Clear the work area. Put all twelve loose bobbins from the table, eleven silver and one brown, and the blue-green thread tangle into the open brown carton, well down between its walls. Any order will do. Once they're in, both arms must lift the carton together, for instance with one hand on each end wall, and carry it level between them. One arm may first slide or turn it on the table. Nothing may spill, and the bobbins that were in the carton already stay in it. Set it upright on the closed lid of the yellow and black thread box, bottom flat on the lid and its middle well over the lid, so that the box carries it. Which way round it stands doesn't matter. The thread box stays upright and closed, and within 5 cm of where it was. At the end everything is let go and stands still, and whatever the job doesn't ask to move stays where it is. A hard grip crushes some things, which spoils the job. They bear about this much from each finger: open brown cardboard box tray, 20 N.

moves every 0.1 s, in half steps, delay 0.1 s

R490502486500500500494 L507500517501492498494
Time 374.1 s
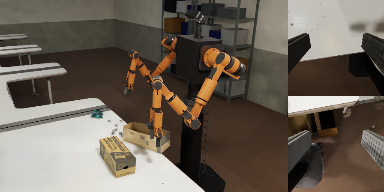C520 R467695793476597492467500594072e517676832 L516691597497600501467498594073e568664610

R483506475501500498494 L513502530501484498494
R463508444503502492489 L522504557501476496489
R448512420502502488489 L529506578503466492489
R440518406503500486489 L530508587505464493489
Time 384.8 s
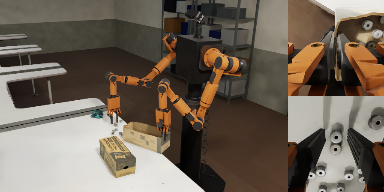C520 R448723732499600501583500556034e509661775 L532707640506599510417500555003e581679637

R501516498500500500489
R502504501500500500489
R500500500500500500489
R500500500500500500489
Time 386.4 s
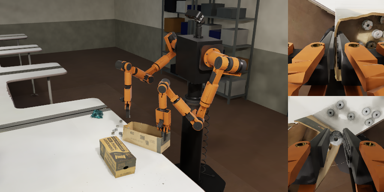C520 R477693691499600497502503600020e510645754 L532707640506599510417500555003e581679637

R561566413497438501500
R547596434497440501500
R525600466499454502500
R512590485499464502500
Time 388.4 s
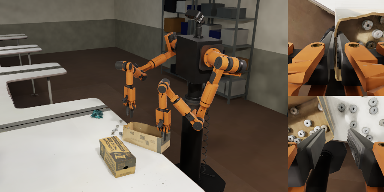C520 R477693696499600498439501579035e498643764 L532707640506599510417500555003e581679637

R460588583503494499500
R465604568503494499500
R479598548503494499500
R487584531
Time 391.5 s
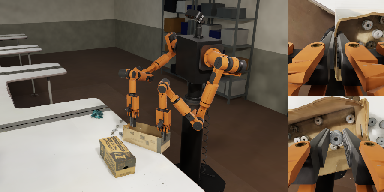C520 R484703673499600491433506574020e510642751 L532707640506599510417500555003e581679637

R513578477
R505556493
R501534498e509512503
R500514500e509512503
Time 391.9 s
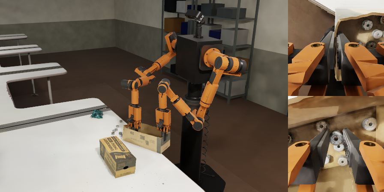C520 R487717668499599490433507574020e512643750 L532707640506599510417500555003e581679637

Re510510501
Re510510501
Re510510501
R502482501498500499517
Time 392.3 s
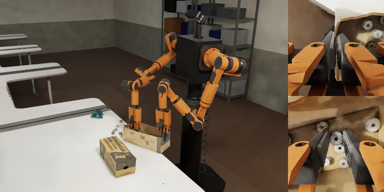C520 R487718668499599489433507574020e512643750 L532707640506599510417500555003e581679637

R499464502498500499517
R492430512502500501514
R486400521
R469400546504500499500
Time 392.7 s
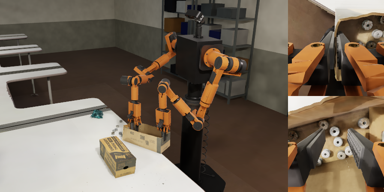C520 R486707670499599490433507574035e509641751 L532707640506599510417500555003e581679637

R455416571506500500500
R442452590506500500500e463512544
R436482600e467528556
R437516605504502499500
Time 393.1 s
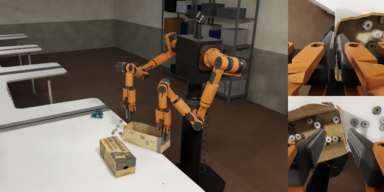C520 R476692684498600493433504574035e500639757 L532707640506599510417500555003e581679637

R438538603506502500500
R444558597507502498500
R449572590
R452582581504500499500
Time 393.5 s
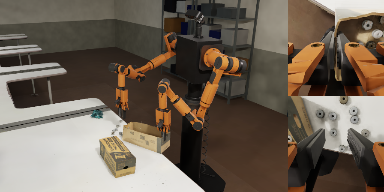C520 R464701705499600497434502575035e495647771 L532707640506599510417500555003e581679637

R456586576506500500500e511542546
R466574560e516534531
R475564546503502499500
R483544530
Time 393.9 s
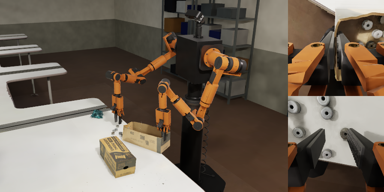C520 R456717719500600500433500574035e496655781 L532707640506599510417500555003e581679637

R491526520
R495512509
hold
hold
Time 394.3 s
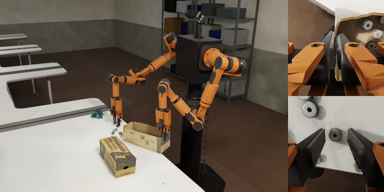C520 R454722723500600500434500575035e497657784 L532707640506599510417500555003e581679637

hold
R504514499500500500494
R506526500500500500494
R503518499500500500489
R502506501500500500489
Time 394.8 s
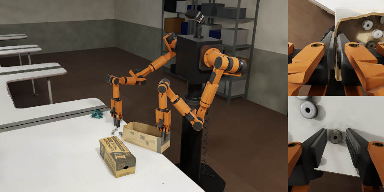C520 R454725723500600500434500575028e497658784 L532707640506599510417500555003e581679637

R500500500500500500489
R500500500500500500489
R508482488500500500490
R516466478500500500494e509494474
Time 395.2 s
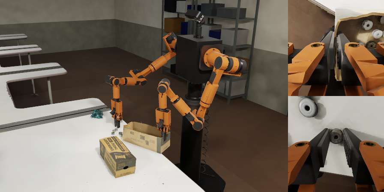C520 R455725722500600501434499575020e498658783 L532707640506599510417500555003e581679637

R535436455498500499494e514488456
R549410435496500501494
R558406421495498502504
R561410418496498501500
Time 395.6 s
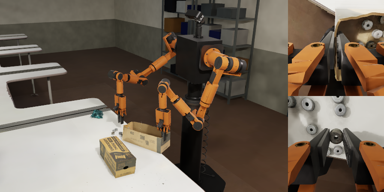C520 R463711712500600499434501575020e500655775 L532707640506599510417500555003e581679637

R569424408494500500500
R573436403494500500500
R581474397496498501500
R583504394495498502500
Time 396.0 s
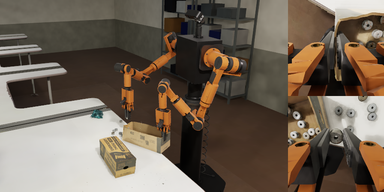C520 R477696693499600495434503575020e505648761 L532707640506599510417500555003e581679637

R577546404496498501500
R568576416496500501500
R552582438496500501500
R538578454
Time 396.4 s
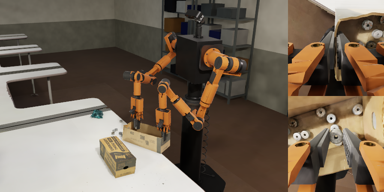C520 R492707674498600491434506575020e515647751 L532707640506599510417500555003e581679637

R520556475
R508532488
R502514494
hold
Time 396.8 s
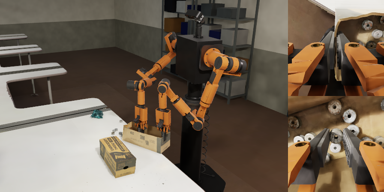C520 R497718669499600491433506574020e515647751 L532707640506599510417500555003e581679637

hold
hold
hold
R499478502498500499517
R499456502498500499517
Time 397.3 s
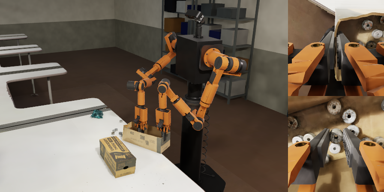C520 R496718669499600491433506574021e514646751 L532707640506599510417500555003e581679637

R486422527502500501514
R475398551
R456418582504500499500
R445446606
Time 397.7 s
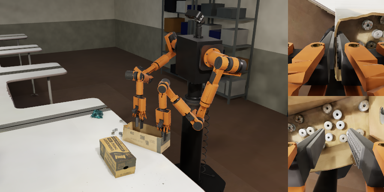C520 R493701676498600491433505574035e508645755 L532707640506599510417500555003e581679637

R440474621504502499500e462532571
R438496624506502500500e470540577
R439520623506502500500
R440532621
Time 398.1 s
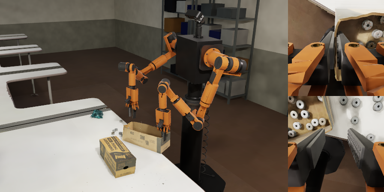C520 R480696700498600495433503575035e499650770 L532707640506599510417500555003e581679637

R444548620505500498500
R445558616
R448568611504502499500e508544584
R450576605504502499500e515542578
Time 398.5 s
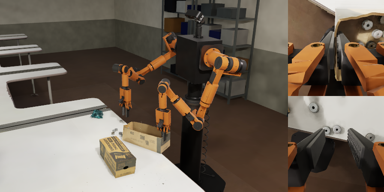C520 R468706725499600498433501574035e495658789 L532707640506599510417500555003e581679637

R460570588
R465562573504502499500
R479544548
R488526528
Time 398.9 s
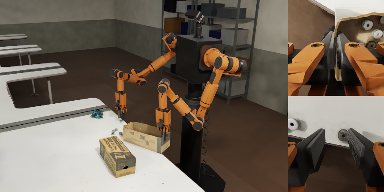C520 R460719742499600501434499575035e497664802 L532707640506599510417500555003e581679637

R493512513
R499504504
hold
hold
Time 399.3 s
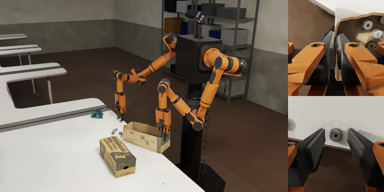C520 R459722744499600501434499575035e498665805 L532707640506599510417500555003e581679637

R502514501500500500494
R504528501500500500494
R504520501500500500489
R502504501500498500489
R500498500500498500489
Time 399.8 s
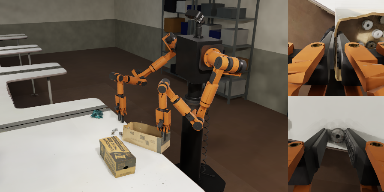C520 R460726744500600501434499575024e499666805 L532707640506599510417500555003e581679637

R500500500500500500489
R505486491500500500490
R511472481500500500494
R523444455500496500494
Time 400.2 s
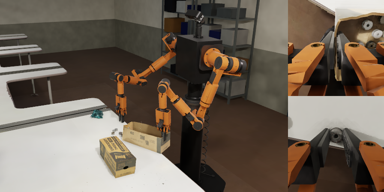C520 R461724744500600501433499575020e499665804 L532707640506599510417500555003e581679637

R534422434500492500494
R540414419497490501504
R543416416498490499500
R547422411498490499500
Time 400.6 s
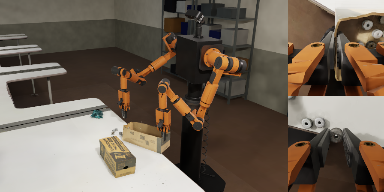C520 R468709730500600501430499571020e497660791 L532707640506599510417500555003e581679637

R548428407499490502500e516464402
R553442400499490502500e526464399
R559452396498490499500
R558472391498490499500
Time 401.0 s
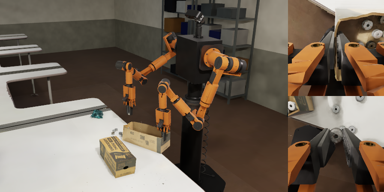C520 R479695710500600500425500566020e500652772 L532707640506599510417500555003e581679637

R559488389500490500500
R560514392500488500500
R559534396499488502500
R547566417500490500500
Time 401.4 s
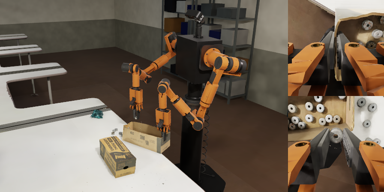C520 R491695687500600499420500561020e507645756 L532707640506599510417500555003e581679637

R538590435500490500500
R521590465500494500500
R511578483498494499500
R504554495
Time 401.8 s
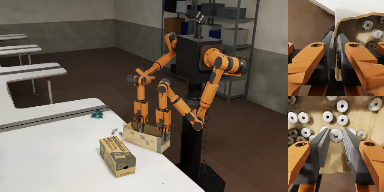C520 R497712675499600499417500555020e513644750 L532707640506599510417500555003e581679637

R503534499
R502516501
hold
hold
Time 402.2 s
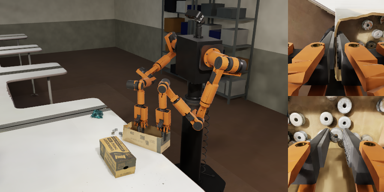C520 R497718675499600499416500555020e514646751 L532707640506599510417500555003e581679637

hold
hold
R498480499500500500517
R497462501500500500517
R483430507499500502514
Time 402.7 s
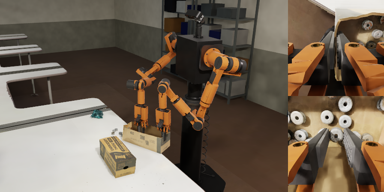C520 R497716675500600499416500554027e513645751 L532707640506599510417500555003e581679637

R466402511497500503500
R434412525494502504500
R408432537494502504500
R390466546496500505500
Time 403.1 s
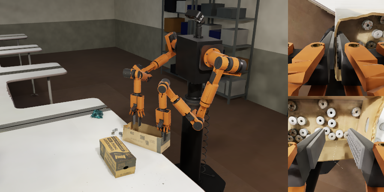C520 R487699679497600496416500555035e505641754 L532707640506599510417500555003e581679637

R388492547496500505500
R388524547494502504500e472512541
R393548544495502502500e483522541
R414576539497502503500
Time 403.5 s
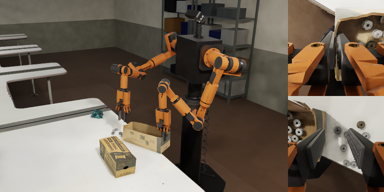C520 R464699688494600492416499554035e497640762 L532707640506599510417500555003e581679637

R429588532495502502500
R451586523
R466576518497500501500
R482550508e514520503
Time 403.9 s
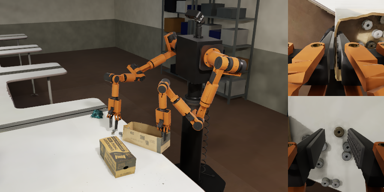C520 R450716694492599489416499555035e495645768 L532707640506599510417500555003e581679637

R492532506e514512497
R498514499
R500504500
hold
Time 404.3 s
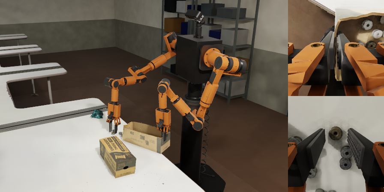C520 R449723696493599489416500555035e498648768 L532707640506599510417500555003e581679637

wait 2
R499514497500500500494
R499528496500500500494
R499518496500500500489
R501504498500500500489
